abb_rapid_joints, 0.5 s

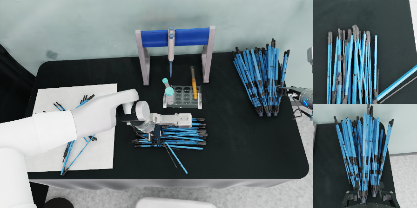R joints 40 69 -41 -98 101 46 -35, 531 -396 182, 64 -2 -77, -5 -100 -2, 40. L joints -89 33 114 -92 -50 40 -35, 389 52 60, -2 -28 -96, -100 1 1, 31. Camera 152 -11 876, 42 10 -90, 3 -100 -9
T_ROB_R: MoveAbsJ [39.9,69.2,-41.4,-97.7,100.7,45.6,-34.8], vmax, fine, tool0;
T_ROB_R: g_MoveTo 39.9;
T_ROB_L: MoveAbsJ [-88.5,33.3,113.8,-91.9,-49.9,40.4,-34.8], vmax, fine, tool0;
T_ROB_L: g_MoveTo 31.2;

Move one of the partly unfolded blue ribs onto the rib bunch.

T_ROB_R: g_MoveTo 39.5;
T_ROB_L: MoveAbsJ [-87.3,32.7,114.1,-91.0,-49.6,39.8,-34.1], vmax, fine, tool0;
T_ROB_L: g_MoveTo 46.2;
